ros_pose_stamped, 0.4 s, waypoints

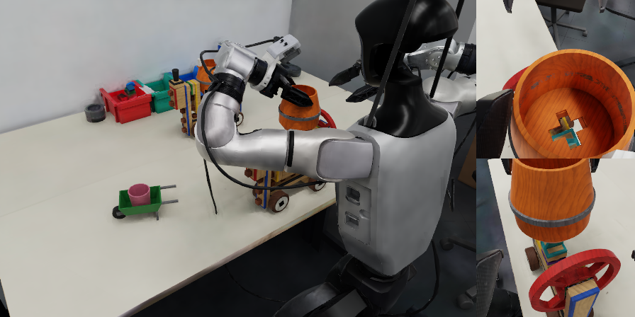R 188 -79 257, 32 88 -35, 94 -35 -1, 79. L 212 21 267, -31 -80 -51, -93 37 0, 71. Camera -325 574 625, 67 -49 -57, -59 -81 0
right_pose: {position: {x: 0.1875, y: -0.0791, z: 0.2570}, orientation: {x: -0.676, y: -0.466, z: -0.465, w: 0.330}}
right_gripper: {position: 0.0791}
left_pose: {position: {x: 0.2122, y: 0.0213, z: 0.2667}, orientation: {x: 0.488, y: -0.719, z: 0.280, w: 0.409}}
left_gripper: {position: 0.0713}

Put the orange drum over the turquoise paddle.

right_pose: {position: {x: 0.1879, y: -0.0790, z: 0.2566}, orientation: {x: -0.677, y: -0.463, z: -0.465, w: 0.333}}
right_gripper: {position: 0.0800}
left_pose: {position: {x: 0.2156, y: 0.0251, z: 0.2476}, orientation: {x: 0.489, y: -0.717, z: 0.272, w: 0.416}}
left_gripper: {position: 0.0302}
